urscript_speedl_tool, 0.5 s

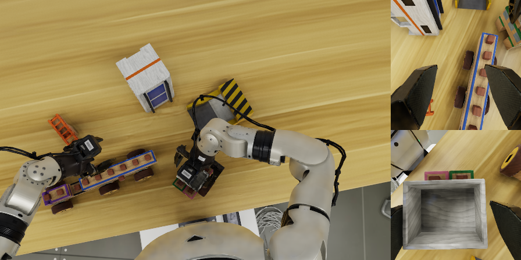R -10 807 50, -30 85 -43, -80 3 61, 79. L -203 733 99, 51 77 38, 58 1 -81, 51. Camera 894, 0 98 20, 100 0 0

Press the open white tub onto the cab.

speedl(in_tool([0.020, -0.004, -0.038, 0.00, 0.00, 0.00]), a=5) # right
rq_move(0) # right
speedl(in_tool([0.000, 0.000, 0.000, 0.00, 0.00, 0.00]), a=5) # left
rq_move(32) # left
